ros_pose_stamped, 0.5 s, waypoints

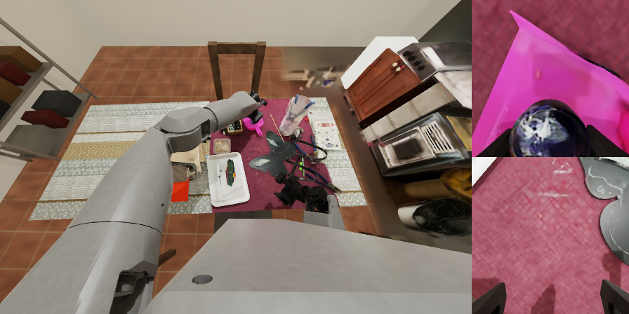R 265 -153 103, 30 35 -89, 76 -65 1, 69. L 730 -56 39, 18 -19 -96, -72 -69 0, 52. Base. Head 0 68. Camera 163 62 766, 38 1 -93, 0 -100 0
right_pose: {position: {x: 0.2649, y: -0.1525, z: 0.1027}, orientation: {x: -0.881, y: -0.408, z: -0.217, w: 0.097}}
right_gripper: {position: 0.0690}
left_pose: {position: {x: 0.7301, y: -0.0556, z: 0.0393}, orientation: {x: 0.912, y: -0.389, z: 0.123, w: 0.051}}
left_gripper: {position: 0.0520}
base: {forward: 0.0000, left: 0.0000, turn_left: 0.000}
head: {pan: 0.000, tilt: 1.184}

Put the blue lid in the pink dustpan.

right_pose: {position: {x: 0.2650, y: -0.1522, z: 0.1028}, orientation: {x: -0.881, y: -0.408, z: -0.217, w: 0.098}}
right_gripper: {position: 0.0695}
left_pose: {position: {x: 0.7287, y: -0.0571, z: 0.0317}, orientation: {x: 0.913, y: -0.385, z: 0.121, w: 0.054}}
left_gripper: {position: 0.0677}
base: {forward: 0.0000, left: 0.0000, turn_left: 0.001}
